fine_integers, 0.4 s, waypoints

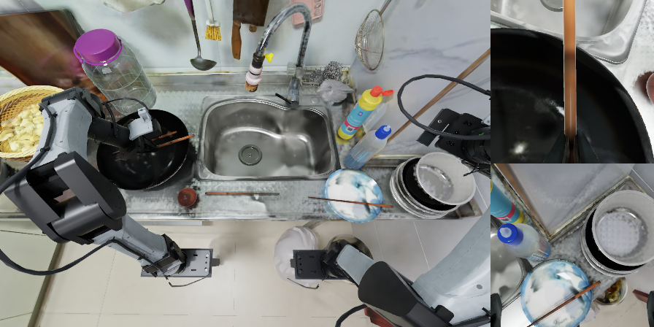R 217 -394 334, 45 -33 -83, -60 -80 0, 98. L 319 307 145, 16 -46 -87, -93 -35 2, 6. Camera 4 8 709, 42 2 -91, 1 -100 -2
21656,-39358,33363,26964,-8999,8277,9806,31869,30694,14522,22921,-15743,5831,595

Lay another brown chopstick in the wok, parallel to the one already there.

21651,-39351,33343,26979,-8977,8273,9820,32478,36702,9330,23051,-15270,6078,0
